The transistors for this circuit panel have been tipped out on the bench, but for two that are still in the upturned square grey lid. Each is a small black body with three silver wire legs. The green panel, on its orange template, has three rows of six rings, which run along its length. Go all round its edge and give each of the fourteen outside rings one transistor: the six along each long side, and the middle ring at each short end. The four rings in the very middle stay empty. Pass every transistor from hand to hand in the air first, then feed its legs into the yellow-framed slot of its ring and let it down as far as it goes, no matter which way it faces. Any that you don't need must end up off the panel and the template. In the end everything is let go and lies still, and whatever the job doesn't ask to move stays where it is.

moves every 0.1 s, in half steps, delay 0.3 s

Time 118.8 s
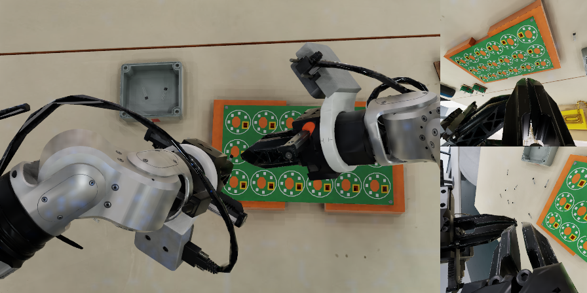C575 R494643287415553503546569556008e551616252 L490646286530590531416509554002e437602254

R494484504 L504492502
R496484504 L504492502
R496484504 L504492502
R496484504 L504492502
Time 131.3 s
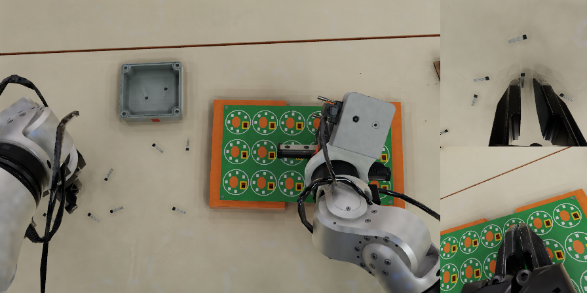C575 R518664303502564577600501496001e547639236 L438672286489599488433502574014e445599258

hold
L502498500
R500502500 L508496500
L510494500
R500504500 L514498503
R500506500 L514504503
R500506500 L512504503
R500504502 L508502502
L506500500
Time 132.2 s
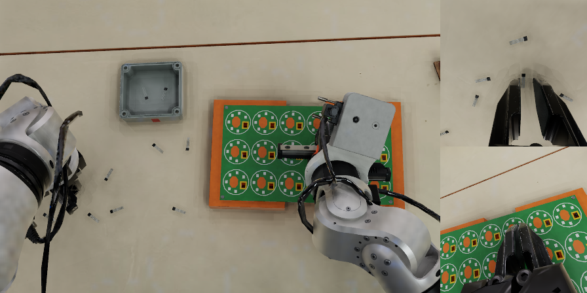C575 R518664303502564577600501496001e547639236 L439672285487598487433501574014e445599258

L506500500
L506502500
L506500500
L506500500
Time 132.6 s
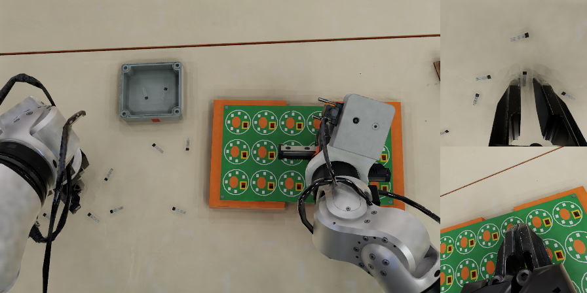C575 R518665303503564577600501496001e547639236 L439672286487598487433501574014e445599258

L506500500
L506500500
L506500500
L506500500
L506500500
L506500500
L506500500
L506500500
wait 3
R500504500 L500500502500500500495
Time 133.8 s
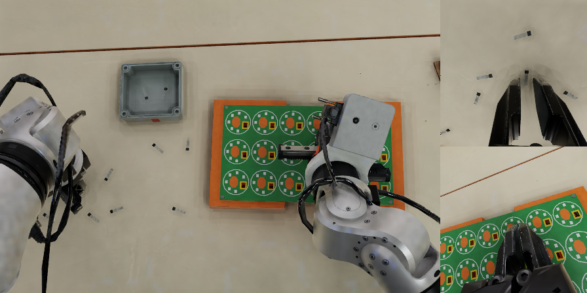C575 R518665303503564577600501496001e547639236 L439672285488598487433501574014e445599258

R500510500 L500500502500500500495
R500512498 L500500502502500500495
R500512498 L500500500500500500495
R502510496 L502500498500500500495
R502510496 L500500500
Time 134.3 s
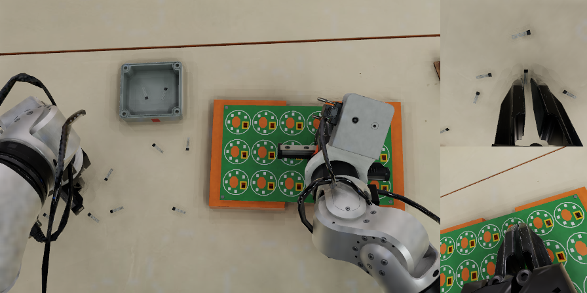C575 R518665304502563577600501496001e547639236 L439672286488599488433501574006e445599258

R502508496498502500508
R502506498498502500508
R502506498498500500506 L500500500500500500505
R502504498
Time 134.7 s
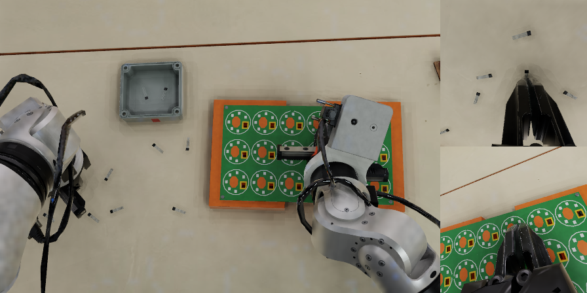C575 R518666304502563577600501496003e547639236 L439672286488599488433501574002e445599258

R502504498
R502502498
R502502498
R504504498
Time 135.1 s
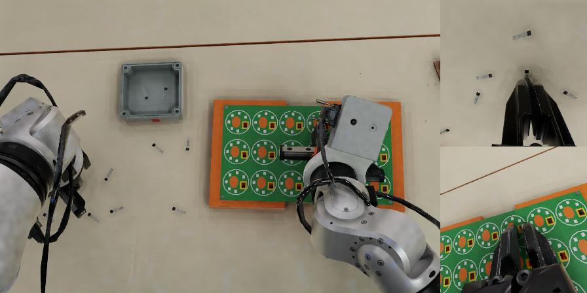C575 R517667304502564577600501496008e547640235 L439672286488599488433501574002e444598257

R502504498
R496478492506494506500 L506482502504490494500
R491452486511488513500 L510464502509480488500
R475440475517480521500 L514462501511470482500
R463442468521476525500 L518470499511466480500
R454446464525474525500 L524476499509464478500
R448446462527476527500 L530474503509464476500
R446450462529478525500 L532474503509464474500
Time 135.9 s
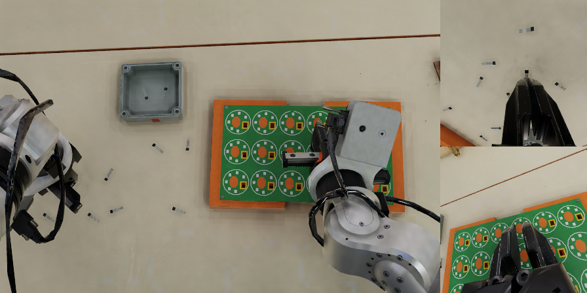C575 R515659301492557582600508504008e550640233 L440667286496600492423502564002e442595256

R442456459531478523500 L536474504509464474500
R442460463531478523500 L540476504507464472500
R441464467531480523500 L544476506505464470500
R445472476533480523500 L546474508503464470500
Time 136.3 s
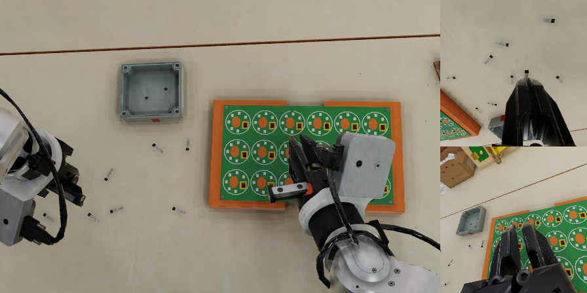C575 R506651294471541587595522521008e552642226 L443663287509600500411508545002e437592253

R451478480533482523500 L546476506503466470500
R464488490529486519500 L548478504501466468500
R472494497525488515500 L550478506500466466500
R482500501518490511500 L554478506500466466500
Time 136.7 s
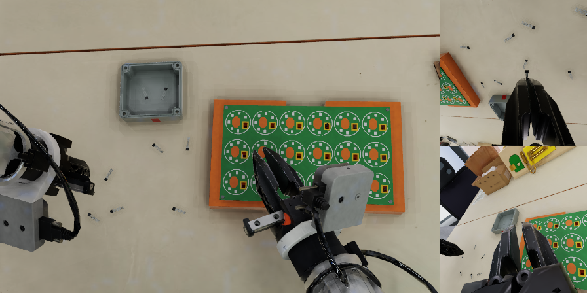C575 R495644289455516588587530539008e551644220 L449658288525597508405522522002e433591249

R490504504512494509500 L554476508500466466500
R496506500506496504500 L554476508498466464500
R498504498 L556478510496468464500
R498504496 L556478510496468464500
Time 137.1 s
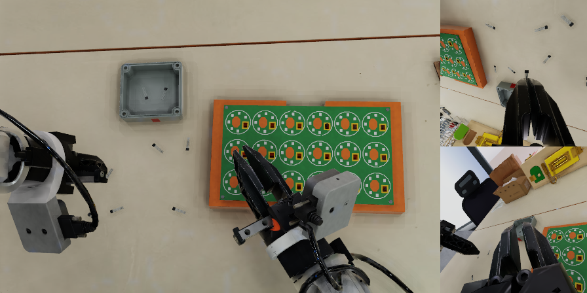C575 R492643290449501586582531548008e549645218 L455655288538591514408539501002e430591247

R498504496 L556476510494468462500
R498504496 L554476510492468462500
R498504496 L554476510492470462500
R498504496 L552478510492470462500
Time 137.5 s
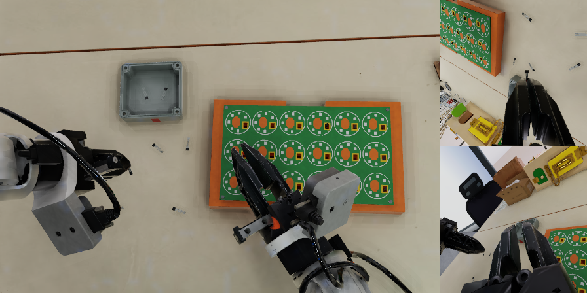C575 R492643290448499586581531549008e549645218 L462653289550584520417553485002e428592245

R498504496 L550478510490472462500
R498504496 L550480510488472459500
R498504496 L550478510488474459500
R500504496 L550478510488476457500
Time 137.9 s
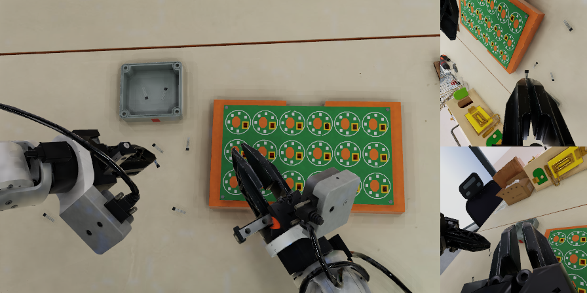C575 R492643290448499586581531549008e549645218 L469650290562574526433567467002e427593244

R500504496 L548478510488476457500
R500502498 L546478510486476457500
L546478510486478457500
L542478510484480457500
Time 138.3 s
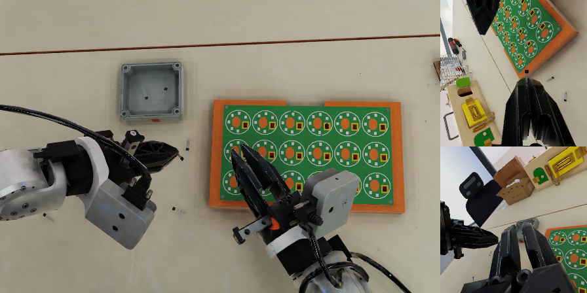C575 R491643290448499586581531550008e549645218 L476649292573561532458576450002e427596244

L538480510484482457500
L528480507489488469500
L524480507491488470500e498524500
L522482507491490470500e498526500
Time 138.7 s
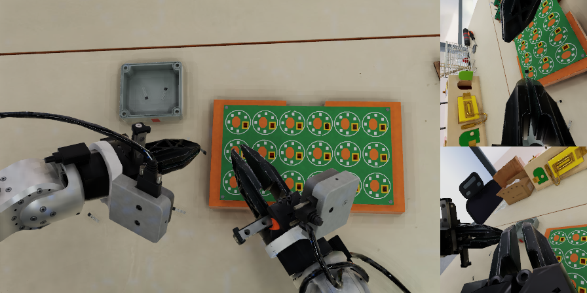C575 R491643290448499586581531550008e549645218 L482648292581547536482577438002e427599245

L524482507491490470500
L526476511490490465500
L522480509486488461500
L516482507489492469500
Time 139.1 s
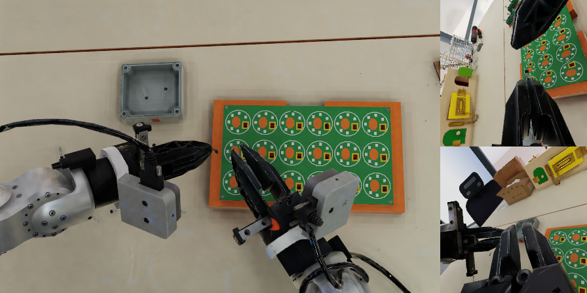C575 R491643290448499586581531550008e549645218 L485648293584538538497574432002e428603246

L512480509493494474500
L512480507491494472500
L512484507491494474500
L508482506493494478500
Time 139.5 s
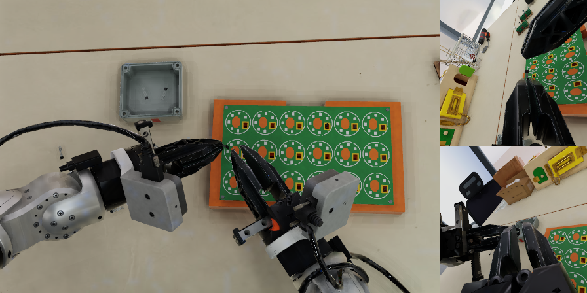C575 R491643290448499586581531549008e549645218 L487648293588528539511567427002e429607247

L506484506497496486500
L506486504500498490500
L506488502500498492500
L504488502500500494500
